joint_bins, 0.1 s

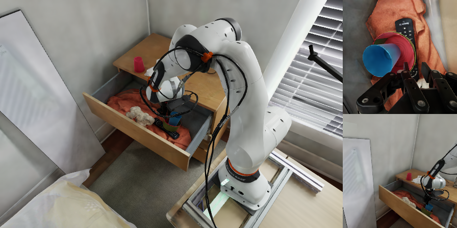R joints -4 37 -4 -126 20 157 -22, 502 -73 -74, -7 10 -99, 9 99 9, 30. Camera -41 436 888, 44 -44 -78, -71 -70 0

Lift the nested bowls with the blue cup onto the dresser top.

128 134 129 131 130 132 129 87
